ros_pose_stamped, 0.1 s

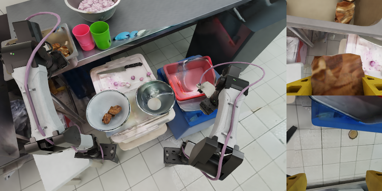R 211 -330 182, 15 -13 -98, 56 -80 19, 60. L 273 346 353, 50 27 -82, 61 -78 12, 43. Camera -100 -28 840, 46 3 -88, 6 -100 0
right_pose: {position: {x: 0.2111, y: -0.3304, z: 0.1815}, orientation: {x: 0.948, y: 0.301, z: 0.051, w: 0.085}}
right_gripper: {position: 0.0602}
left_pose: {position: {x: 0.2731, y: 0.3458, z: 0.3526}, orientation: {x: -0.895, y: -0.330, z: -0.297, w: 0.040}}
left_gripper: {position: 0.0428}

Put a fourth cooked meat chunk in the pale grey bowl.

right_pose: {position: {x: 0.2110, y: -0.3302, z: 0.1815}, orientation: {x: 0.948, y: 0.301, z: 0.051, w: 0.085}}
right_gripper: {position: 0.0598}
left_pose: {position: {x: 0.2437, y: 0.2990, z: 0.2925}, orientation: {x: -0.863, y: -0.449, z: -0.221, w: 0.066}}
left_gripper: {position: 0.0000}
